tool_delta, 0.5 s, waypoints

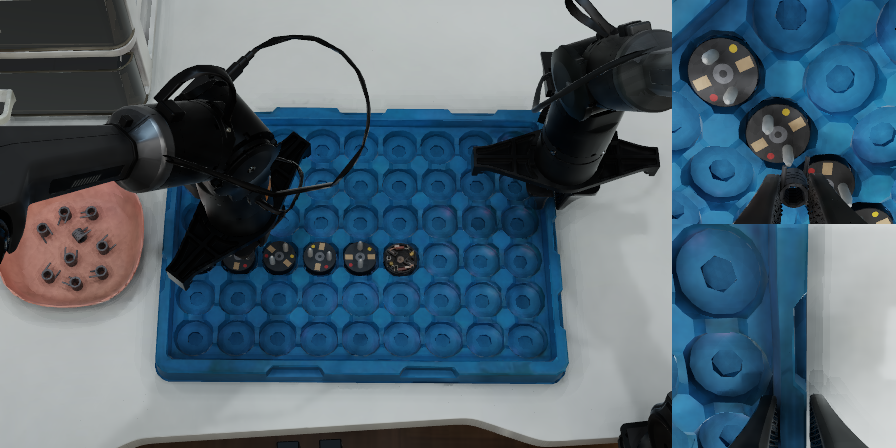R 203 940 448, 0 100 1, 100 0 -1, 12. L -81 913 388, 1 100 1, 63 -2 77, 10. Camera 970, 0 91 40, 100 0 0

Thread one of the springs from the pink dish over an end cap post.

R500500500500500500488 L499497509500500501494
